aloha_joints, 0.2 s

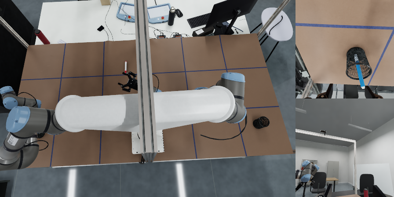R joints 16 -38 71 25 76 6, 379 170 383, 37 89 28, 92 -38 0, 87. L joints -94 -69 -97 -56 -123 32, 136 957 176, -59 1 -81, -1 -100 0, 72. Camera -250 -5 1615, 35 -1 -94, -6 -100 -1
[-1.643, -1.213, -1.694, -0.980, -2.146, 0.564, 0.82, 0.279, -0.665, 1.241, 0.435, 1.318, 0.098, 0.99]

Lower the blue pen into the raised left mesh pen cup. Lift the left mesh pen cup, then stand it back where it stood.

[-1.646, -1.216, -1.695, -0.973, -2.143, 0.568, 1.00, 0.279, -0.665, 1.241, 0.435, 1.318, 0.098, 1.00]
